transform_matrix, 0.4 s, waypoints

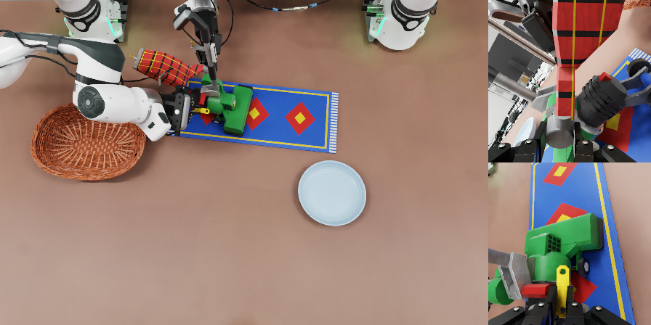R 349 -139 111, -36 53 -77, 85 -15 -50, 14. L 210 -101 110, 96 13 -24, -13 -56 -82, 31. Camera 844 27 1039, -33 -2 -94, -2 100 -2
right matrix: 0.381 0.853 -0.358 0.349 0.837 -0.153 0.526 -0.139 0.394 -0.499 -0.772 0.111; gripper: 0.014
left matrix: 0.240 -0.130 0.962 0.210 -0.816 -0.564 0.127 -0.101 0.526 -0.815 -0.242 0.110; gripper: 0.031

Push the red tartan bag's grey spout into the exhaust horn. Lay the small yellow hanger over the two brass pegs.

right matrix: 0.381 0.853 -0.358 0.349 0.837 -0.153 0.526 -0.139 0.394 -0.500 -0.772 0.111; gripper: 0.000
left matrix: 0.240 -0.127 0.962 0.223 -0.820 -0.558 0.131 -0.103 0.520 -0.820 -0.238 0.111; gripper: 0.000
